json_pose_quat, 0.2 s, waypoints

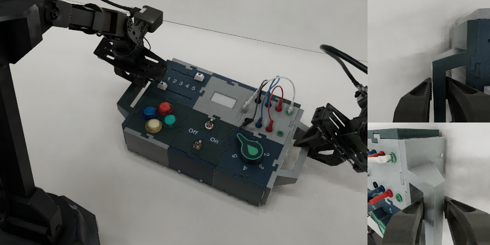R 414 -5 71, -5 64 -77, 5 -77 -64, 21. L 388 375 74, 24 2 -97, 2 -100 -1, 15. Camera -84 -16 795, 49 28 -83, 50 -86 0
{"right": {"position": [0.414, -0.005, 0.071], "rotation": [0.340, -0.940, -0.031, 0.015], "gripper": 0.021}, "left": {"position": [0.388, 0.375, 0.074], "rotation": [0.007, -0.993, -0.010, -0.118], "gripper": 0.015}}

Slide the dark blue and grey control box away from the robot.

{"right": {"position": [0.436, -0.017, 0.079], "rotation": [0.348, -0.937, -0.022, -0.002], "gripper": 0.038}, "left": {"position": [0.404, 0.367, 0.083], "rotation": [0.001, -0.991, -0.009, -0.131], "gripper": 0.028}}
